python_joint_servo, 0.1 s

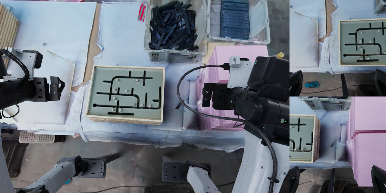R joints -13 76 99 -84 -6 -12, 272 -271 516, 49 0 -87, 2 -100 1, 98. L joints 12 76 99 -83 6 12, 275 271 518, 50 0 -87, -2 -100 -1, 98. Camera 103 -48 1006, 28 2 -96, 4 -100 -1
right.servo_j([-0.221, 1.326, 1.721, -1.467, -0.108, -0.207])
right.gripper.move(0.098)
left.servo_j([0.215, 1.328, 1.720, -1.454, 0.110, 0.211])
left.gripper.move(0.098)

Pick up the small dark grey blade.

right.servo_j([-0.183, 1.320, 1.668, -1.423, -0.079, -0.151])
right.gripper.move(0.058)
